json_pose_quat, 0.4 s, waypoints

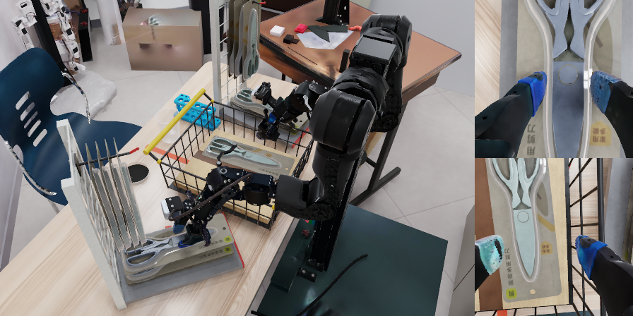R 245 -80 163, 55 -8 -83, -3 -100 8, 61. L 290 304 92, 39 47 -79, 74 -67 -3, 38. Camera -96 742 965, 32 -62 -72, -89 -46 0
{"right": {"position": [0.245, -0.080, 0.163], "rotation": [0.040, 0.956, -0.001, 0.290], "gripper": 0.061}, "left": {"position": [0.290, 0.304, 0.092], "rotation": [0.143, -0.866, -0.381, -0.290], "gripper": 0.038}}

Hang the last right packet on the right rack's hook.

{"right": {"position": [0.223, -0.057, 0.123], "rotation": [0.047, 0.974, -0.001, 0.222], "gripper": 0.062}, "left": {"rotation": [0.143, -0.866, -0.380, -0.291], "gripper": 0.014}}
